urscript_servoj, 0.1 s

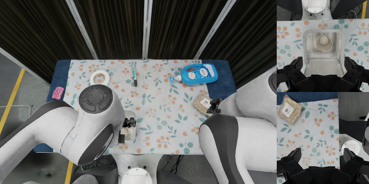R joints 0 -41 1 -153 -1 112 45, 329 -250 313, -1 -2 -100, -100 -2 1, 85. L joints -21 -38 -6 -159 -4 122 107, 297 101 261, 1 0 -100, -7 100 0, 85. Camera 199 0 873, 38 5 -92, 11 -99 -1
servoj([0.0063, -0.7112, 0.0088, -2.6664, -0.0171, 1.9469, 0.7828]) # right
rq_move(0) # right
servoj([-0.3682, -0.6595, -0.0997, -2.7736, -0.0699, 2.1216, 1.8743]) # left
rq_move(0) # left

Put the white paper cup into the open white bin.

servoj([-0.3664, -0.6605, -0.0953, -2.7653, -0.0651, 2.1086, 1.8780]) # left
